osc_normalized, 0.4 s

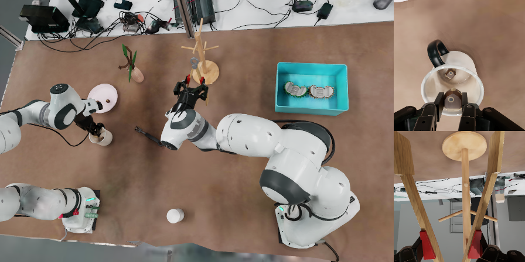R 546 -80 274, 93 -20 -32, 21 98 0, 73. L 340 457 107, -25 5 -97, -21 -98 1, 29. Camera 31 -244 1247, 27 15 -95, 4 -99 -14

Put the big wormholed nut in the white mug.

[0.094, 0.017, -0.042, 0.000, -0.008, 0.025, -0.64, 0.000, 0.000, 0.000, 0.000, 0.000, 0.000, 1.00]
